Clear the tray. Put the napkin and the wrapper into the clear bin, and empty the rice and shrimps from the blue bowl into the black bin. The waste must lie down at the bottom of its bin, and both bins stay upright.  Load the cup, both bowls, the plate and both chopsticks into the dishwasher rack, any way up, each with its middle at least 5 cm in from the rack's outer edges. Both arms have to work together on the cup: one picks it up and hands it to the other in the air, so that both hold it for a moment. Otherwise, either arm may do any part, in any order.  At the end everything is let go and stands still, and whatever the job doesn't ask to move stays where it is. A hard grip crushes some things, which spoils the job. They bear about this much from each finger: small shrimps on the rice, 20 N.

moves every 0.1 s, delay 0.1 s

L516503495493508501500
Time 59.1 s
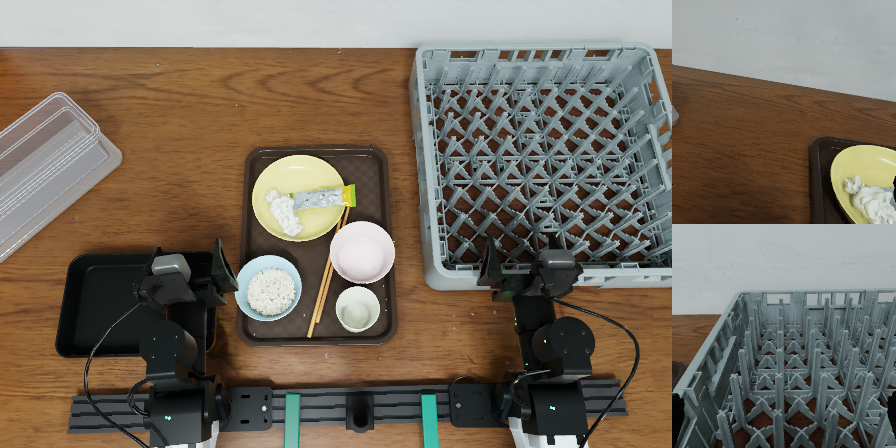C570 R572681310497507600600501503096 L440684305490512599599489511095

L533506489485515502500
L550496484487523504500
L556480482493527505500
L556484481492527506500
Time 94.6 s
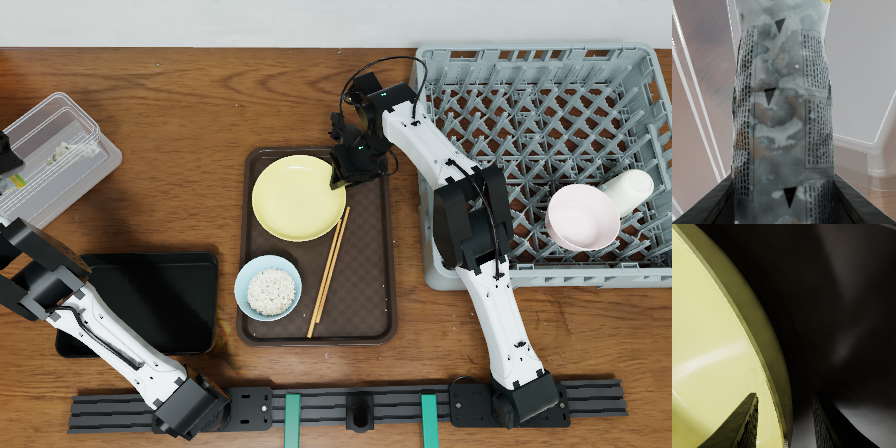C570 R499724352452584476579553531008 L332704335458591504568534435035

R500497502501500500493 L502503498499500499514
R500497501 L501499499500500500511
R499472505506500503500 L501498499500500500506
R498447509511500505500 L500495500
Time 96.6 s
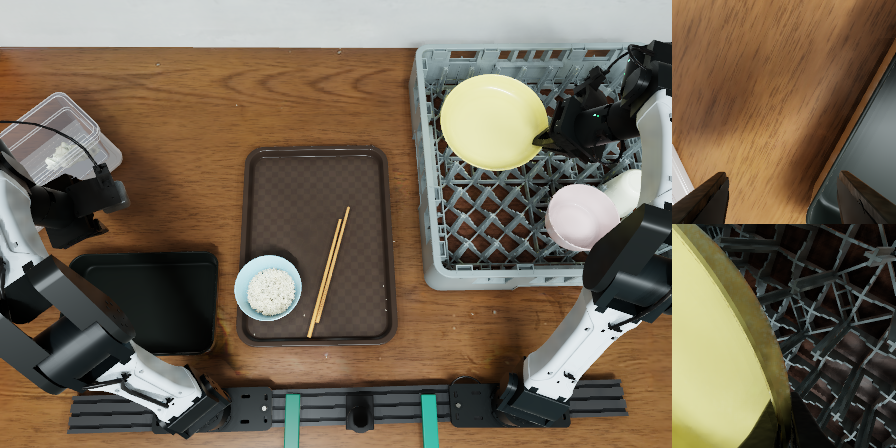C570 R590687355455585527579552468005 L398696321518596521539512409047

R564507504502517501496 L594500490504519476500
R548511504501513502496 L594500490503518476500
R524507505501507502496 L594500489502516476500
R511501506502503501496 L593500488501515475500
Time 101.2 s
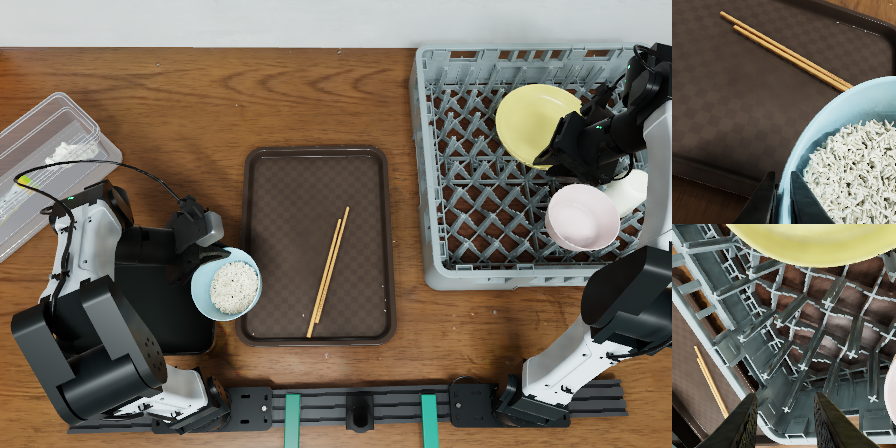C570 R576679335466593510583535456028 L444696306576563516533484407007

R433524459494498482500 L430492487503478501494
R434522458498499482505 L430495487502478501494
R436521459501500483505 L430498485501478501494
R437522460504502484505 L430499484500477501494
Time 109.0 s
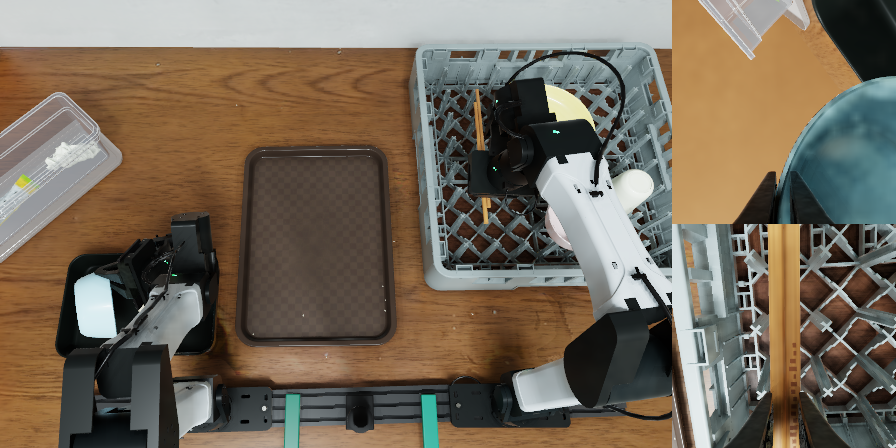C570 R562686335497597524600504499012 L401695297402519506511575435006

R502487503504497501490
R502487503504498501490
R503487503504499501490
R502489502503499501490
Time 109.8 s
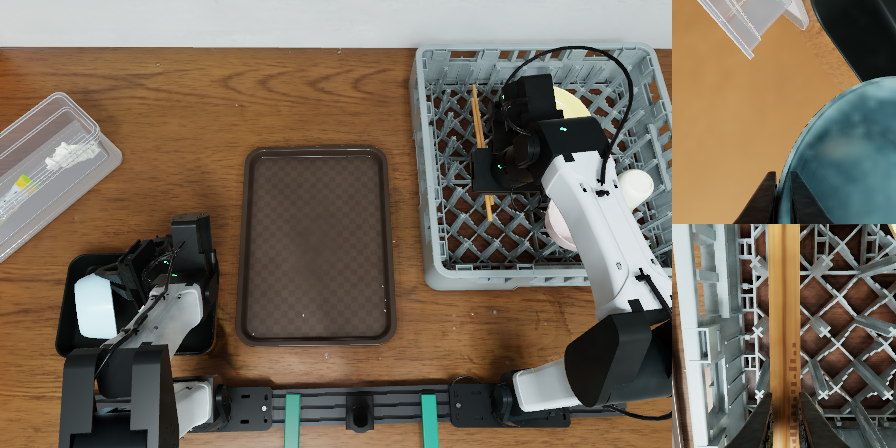C570 R562684336495597526600505502012 L401695297402520506511575435006

R500496500
hold
hold
hold
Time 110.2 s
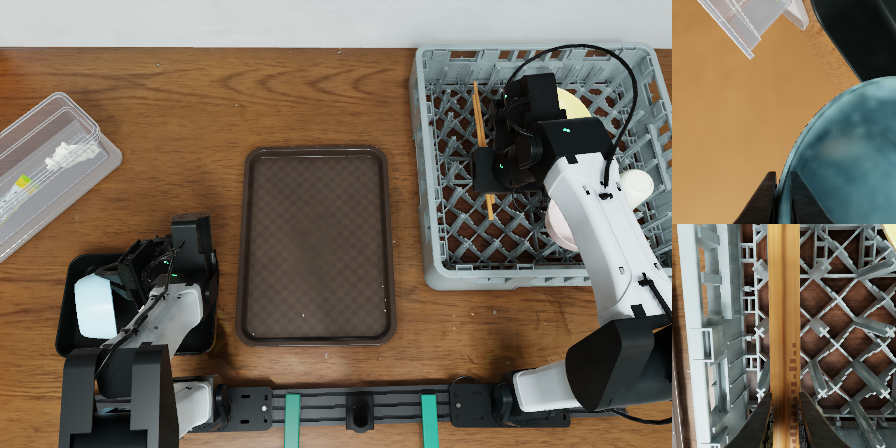C570 R562683336495596527600505502012 L401695297402520507511575435006

hold
R501515499495500499490
R502529499490500499490
R503546498483500498490
R503561498478500498490
R502563497478500498490
R502559497480500498490
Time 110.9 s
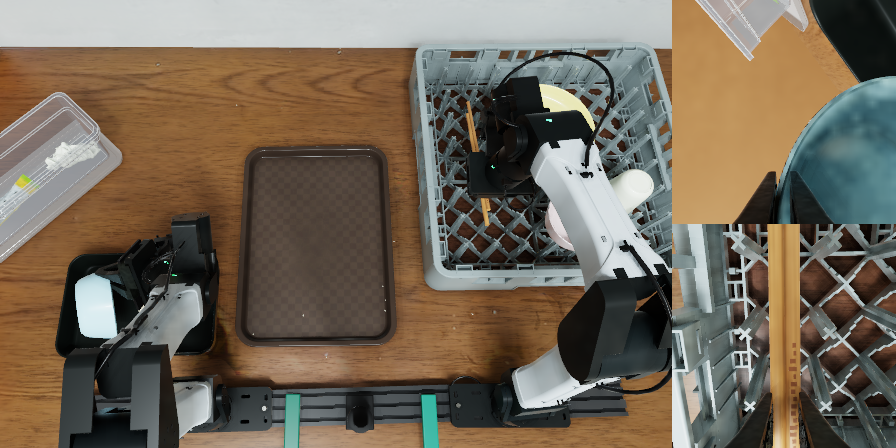C570 R563697336497599510600503501012 L401695297402520507511575435006

R501548497485500498490 L501479499512500500495
R501540497488500499490 L502458498524501500495
R501525498493500499490 L520454502533507495495
R501517499495500499490 L538463506533512491495
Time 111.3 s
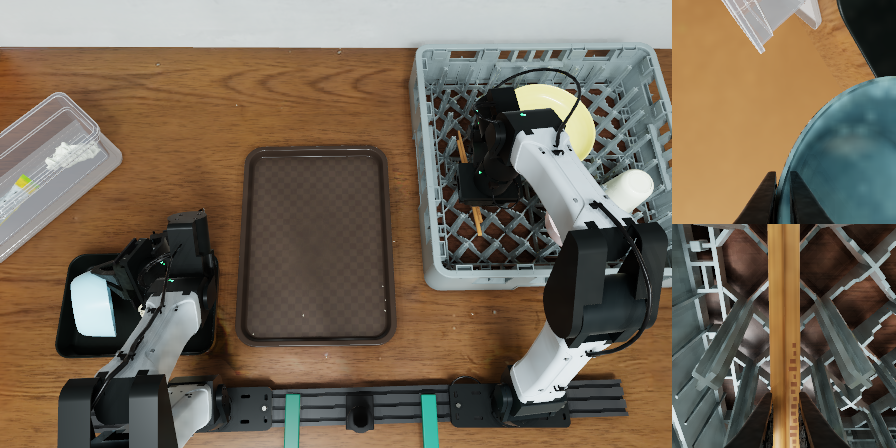C570 R563708335498600498600502501012 L403687296403519512510583446006

R501514498496500499490 L552479515531515485495
R501514498496500499490 L558484522535514480495
R501514498496500499490 L565485523539511474495
R501514498496500499490 L569487523539508471495
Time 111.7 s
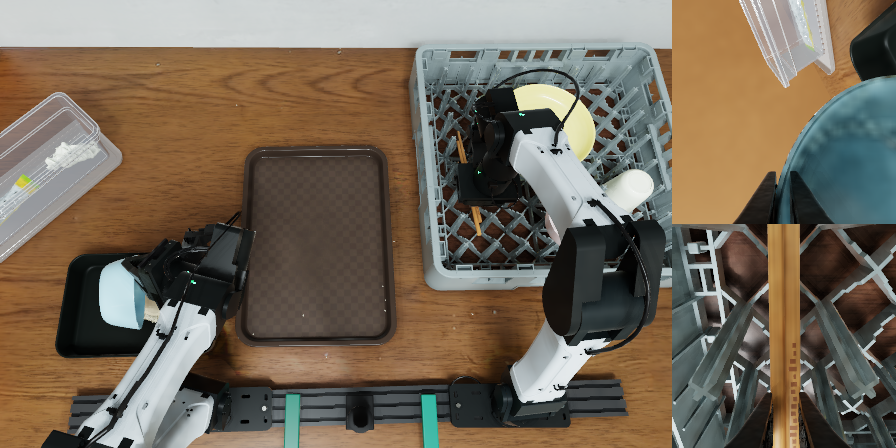C570 R563708336498600498600502501012 L422682299411528537508588454006

R501512497496500499514 L575488523539505464495
R501510496496500499510 L580489522537503460495
R501507497497500500507 L583492520531502456495
R501502498 L583495519525502455495
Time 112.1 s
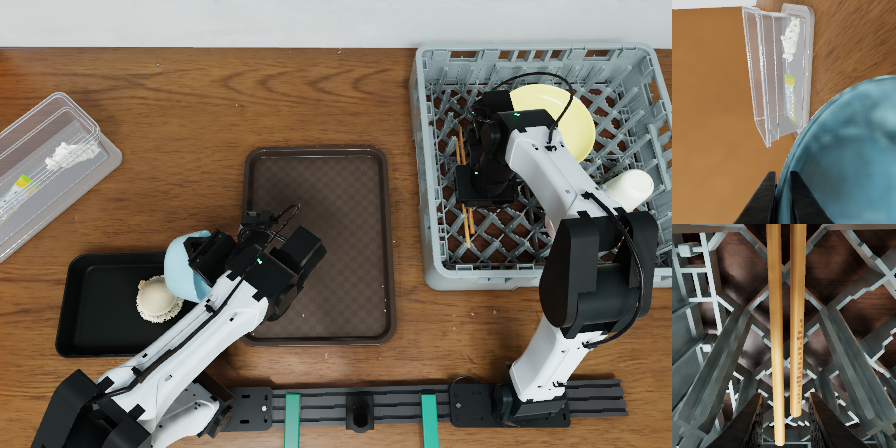C570 R563711336498600496600502501022 L448679307429540558534592479006

R500477501508500500500 L583496517518504456495
R500452503516500501500 L583496516513506458495
R507428499520502501504 L585495516509509459495
R515412493521505501500 L585495515506511461495
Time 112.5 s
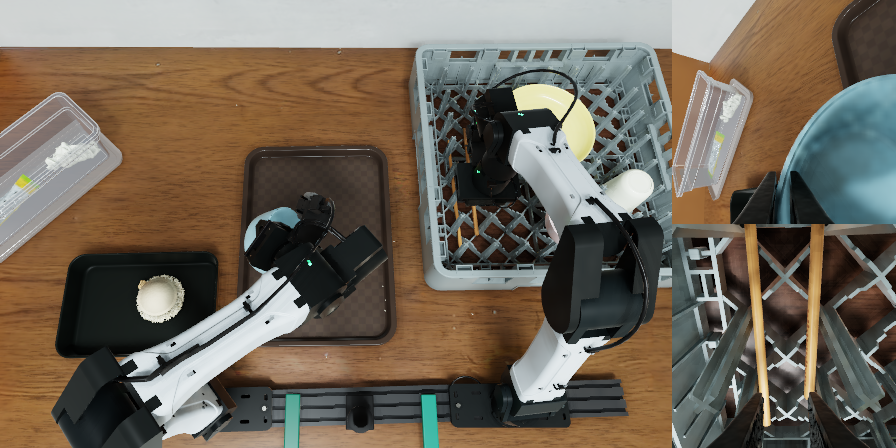C570 R563702336497600504600503501023 L475678313456554572570571489006

R532418484519511500515 L585495515503513464495
R545427481518516499513 L586495515501515465495
R560452472517521498524 L587495514499518466495
R569472466517525496518 L587495513498520467495
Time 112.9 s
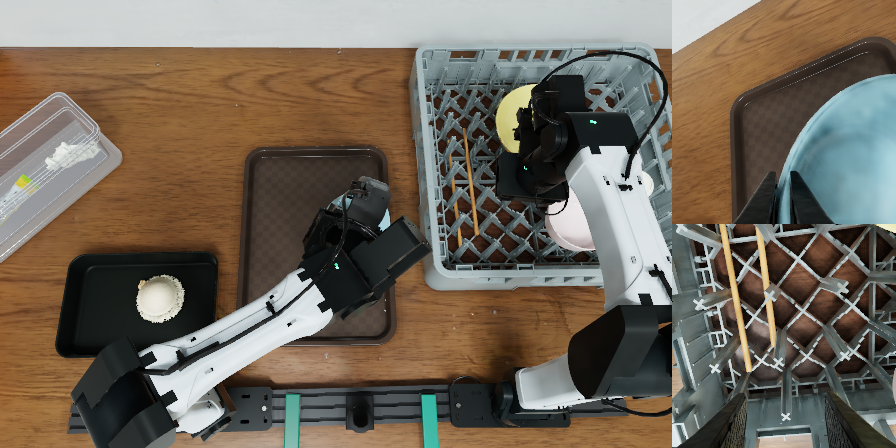C570 R577681329499598520599504485047 L503676320492560580591537482006

R573491458515526494525 L589498512494520469495
R572500454512526494517 L590503511490520470495
R570501455511524492524 L590507510485519470495
R568500456511523491517 L588508509482518469495
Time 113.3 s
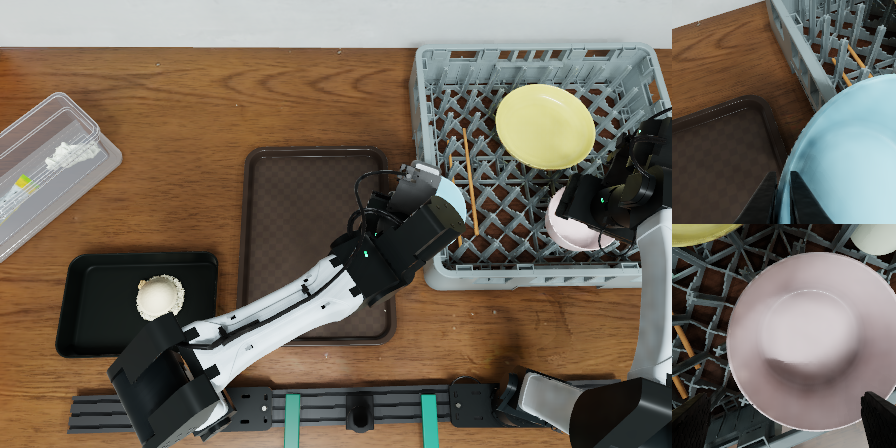C570 R605679316513593534588504453080 L530679325525562575593506464006

R552499464508518492515 L574504506484515473495
R538498471506513493508 L558500505486511477495
R518497484504505495500 L533494505491507485495
R506497492502501497500 L519489505496504489495
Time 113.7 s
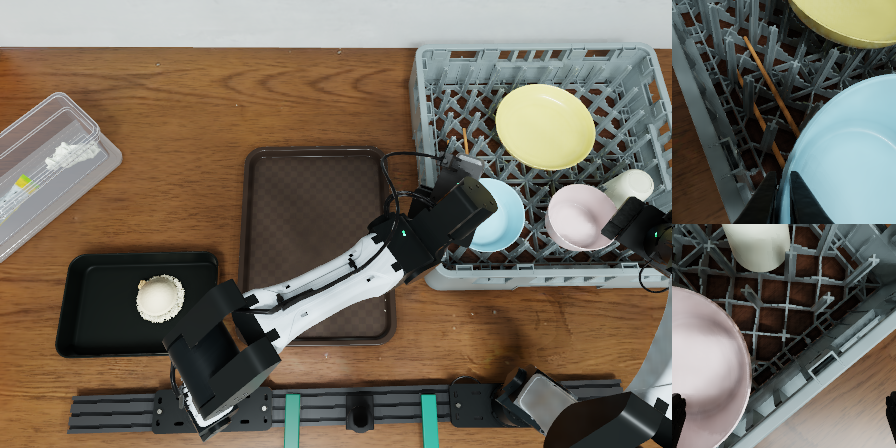C570 R621680306527590536577502437095 L549683326546565560587481454006

R498496497502499498500 L509487506499502492495
R498496498502499498500 L507487507500501494495
R498496498502499498500 L505488507500500495495
R498496498502500498500 L505487508501500495495
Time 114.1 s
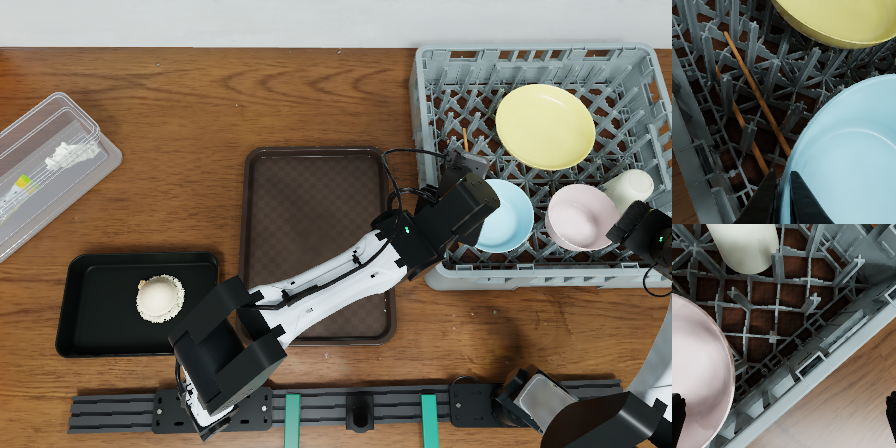C570 R621680306527589536578502437095 L550682326549564559585477453006

R498496498 L503491506501500496495
R499498499 L502496504
hold
hold
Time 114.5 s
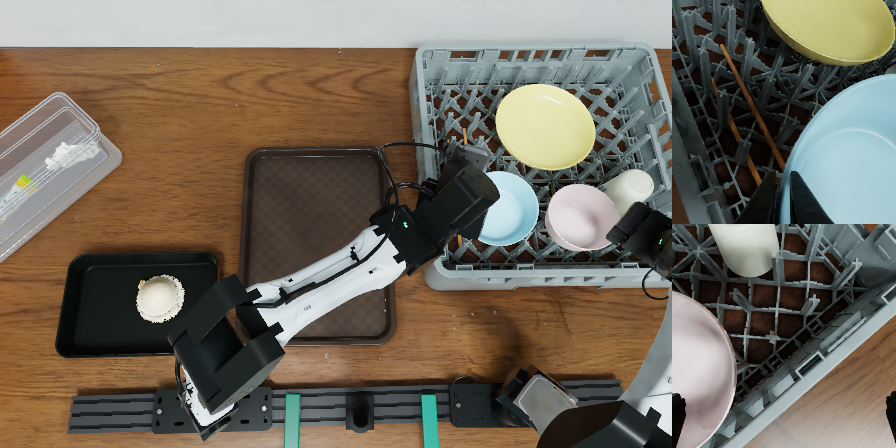C570 R621679305528588537578501437095 L551680328551562559585475453006

hold
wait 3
L498518500497500504495
L497536500494500508495
L496544500493500510495
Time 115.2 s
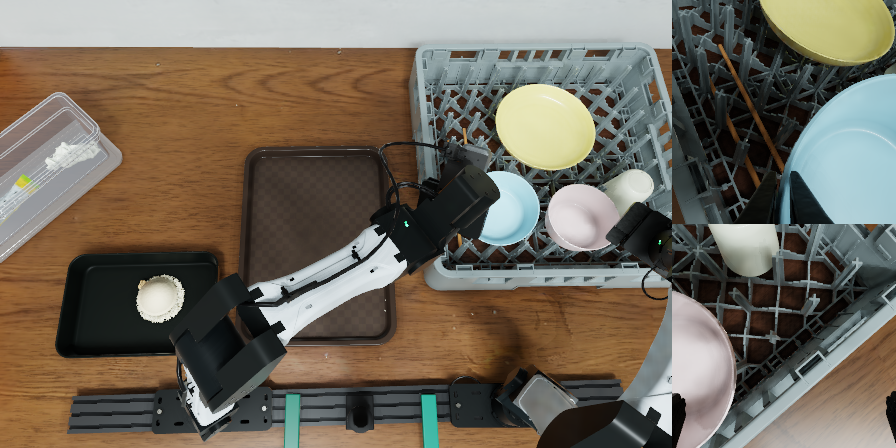C570 R621679305528588537578501437095 L551683328550564558585476453006

L496545498493500510495
L497526498496500506495
L497511498498500503495
L497507497499501503495
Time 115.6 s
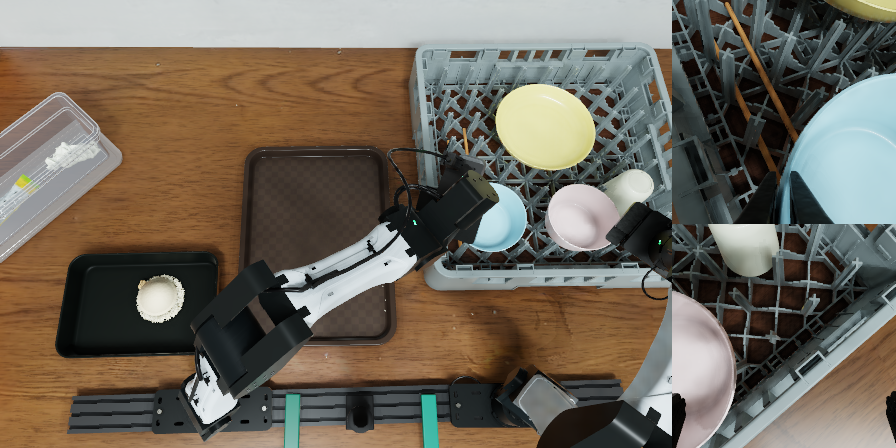C570 R621679305528588537578501437095 L551693329546570555587479455006

L497507497499501503495
L497507497499501503495
L497507497499501503495
L497507497499501503523
L497506497499501503523
L498506498499501502515
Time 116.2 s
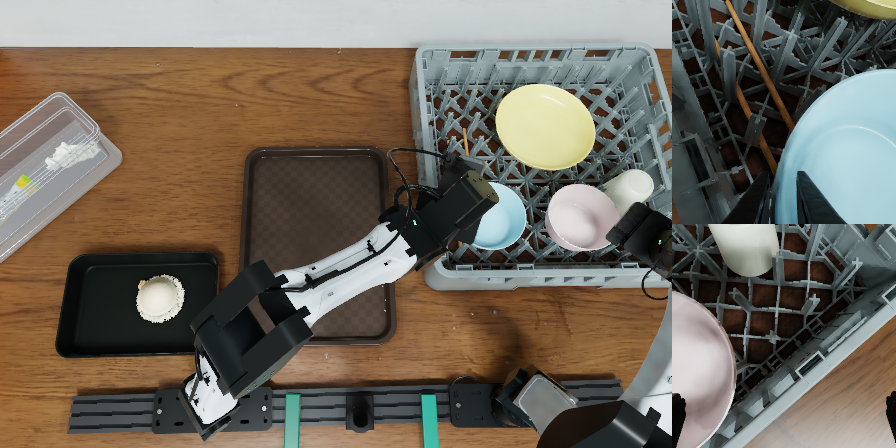C570 R621679305528588537578501437095 L550693328545571555587480455027

L499504499
L498482498502500497500
L497460497505500493500
L491451493506500491521
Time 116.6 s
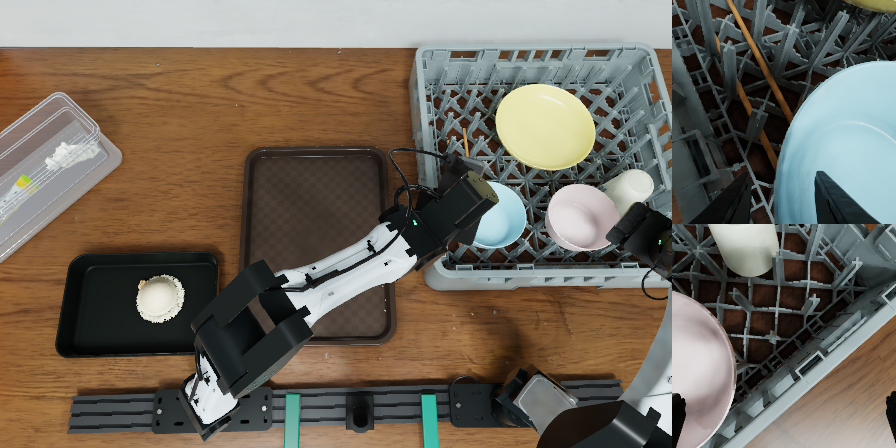C570 R621679305528588537578502437095 L550693328545571554587480455027

L485442488507500489521
L477447482507500490538
L474459480506500492528
L475470480504500494532
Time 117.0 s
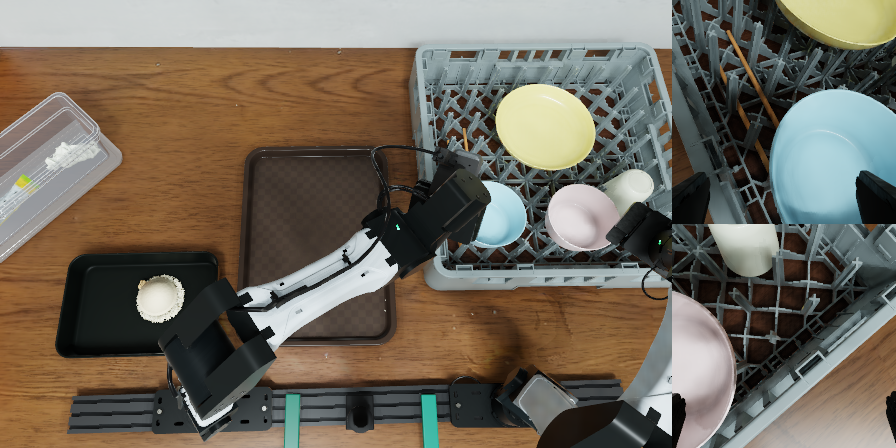C570 R621679305528588537578502437095 L545680324551563558585475453075

L478475482504500495520
L485479487503500495510
L491484491503500496500
L495488494502500497500
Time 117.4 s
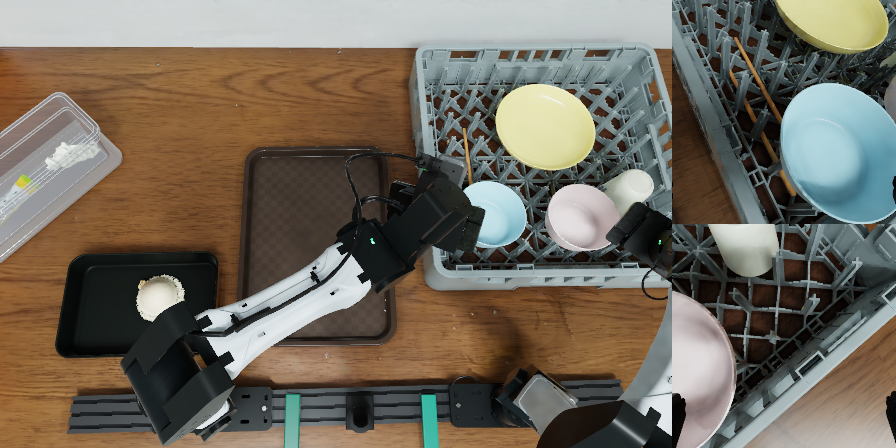C570 R621679305528588537578502437095 L541675321553561559584474453095

L496491494502500498500
L496491494502500497500
L496491494502500497500
L496491496
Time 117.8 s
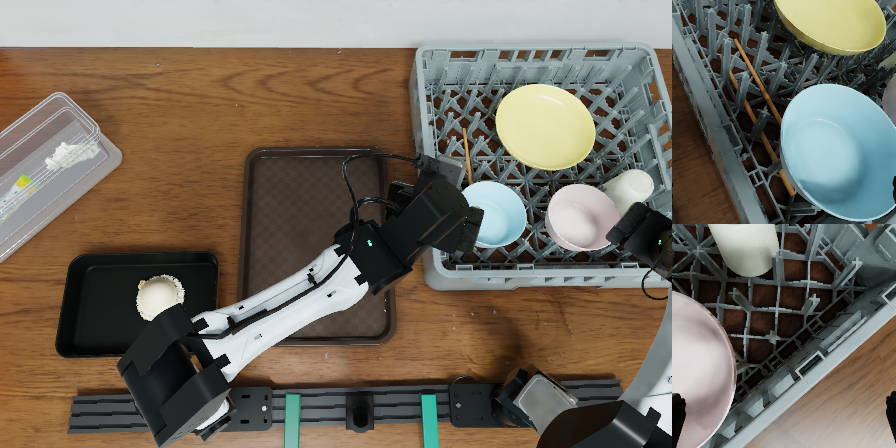C570 R621679305528588537578502437095 L540675321553560560584473452095

L498492498
L499497499
hold
L499502500
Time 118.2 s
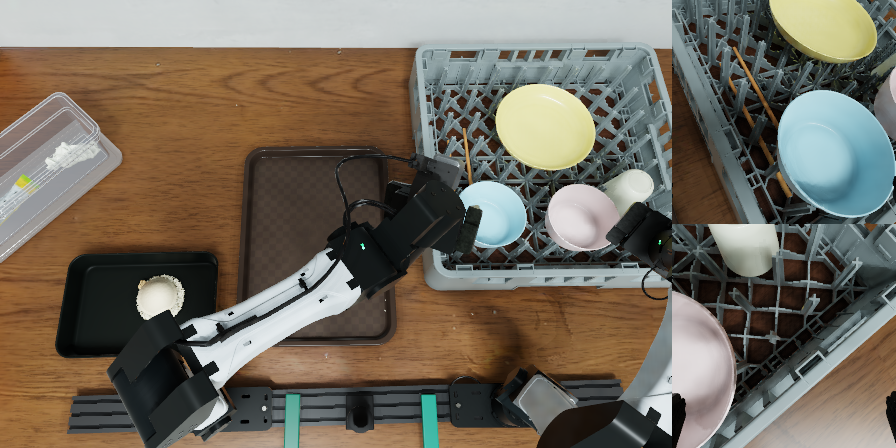C570 R621679305528588537578502437095 L540673320554559560583472452095

hold
hold
hold
hold
